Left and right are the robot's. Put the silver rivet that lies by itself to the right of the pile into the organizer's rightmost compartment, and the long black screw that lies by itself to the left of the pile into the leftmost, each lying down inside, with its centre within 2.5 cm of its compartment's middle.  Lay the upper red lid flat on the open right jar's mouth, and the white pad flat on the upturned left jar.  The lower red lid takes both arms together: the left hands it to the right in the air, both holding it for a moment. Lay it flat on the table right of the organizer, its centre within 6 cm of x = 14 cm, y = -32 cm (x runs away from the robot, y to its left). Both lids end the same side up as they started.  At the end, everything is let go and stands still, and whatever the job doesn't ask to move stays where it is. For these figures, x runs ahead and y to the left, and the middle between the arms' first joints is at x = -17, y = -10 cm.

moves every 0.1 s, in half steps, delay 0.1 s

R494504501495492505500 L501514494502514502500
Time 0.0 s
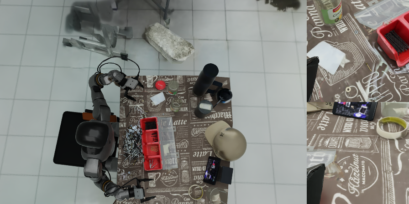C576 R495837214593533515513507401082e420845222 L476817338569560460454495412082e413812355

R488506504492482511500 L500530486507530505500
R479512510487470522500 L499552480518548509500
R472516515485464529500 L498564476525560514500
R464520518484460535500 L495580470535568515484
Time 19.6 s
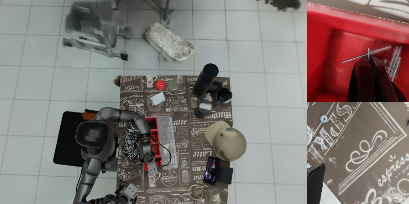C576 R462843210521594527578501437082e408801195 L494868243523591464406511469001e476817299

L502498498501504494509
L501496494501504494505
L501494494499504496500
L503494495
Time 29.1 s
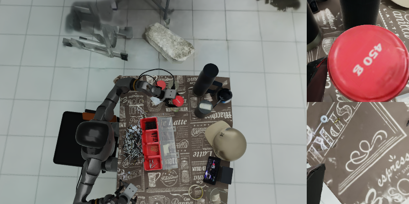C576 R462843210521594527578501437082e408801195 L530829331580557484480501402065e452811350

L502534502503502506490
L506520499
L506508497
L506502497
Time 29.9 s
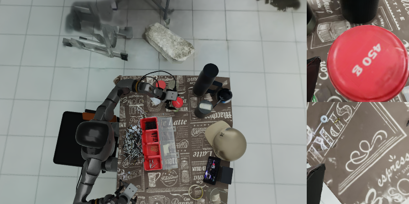C576 R462843210521594527578501437082e408801195 L530837331577562484478501402080e453813350

L504496497
hold
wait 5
L478484504
L457468509
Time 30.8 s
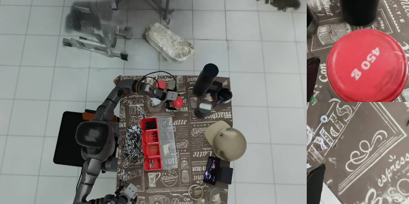C576 R462843210521594527578501437082e408801195 L530836331578561485479503402080e452812350

L439460522493502493500
L436456533486506486500
L443470562479510481500
L459462584475516472500
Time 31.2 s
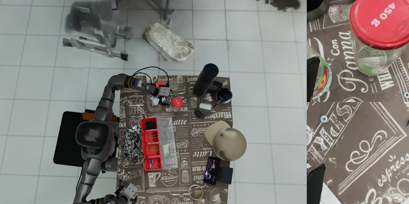C576 R462843210521594527578501437082e408801195 L518836338576563483478500402080e442810355

L462486612487518480500
L460506624500520490500
L451544618511524506500
L443574611517524515500
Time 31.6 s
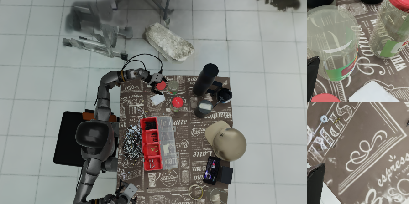C576 R462843210521594527578501437082e408801195 L511836356578553469467493406080e432811356

L442604593522522521500
L442618578522520521500
L458616550515512518500
L471602531513508516500
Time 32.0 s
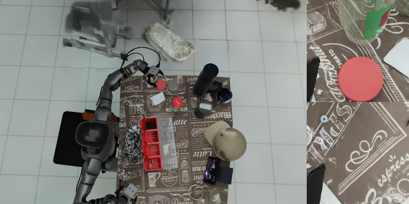C576 R462843210521594527578501437082e408801195 L505850369572560464455500411080e438814355

L476566516509504515500
L478536516508500511500
L478518512504500510500
L487508506
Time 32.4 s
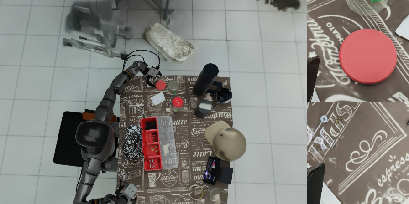C576 R462843210521594527578501437082e408801195 L503860372568564464453501412080e445819352

L490508504
L488508504501500506500
L494504503
L496502503
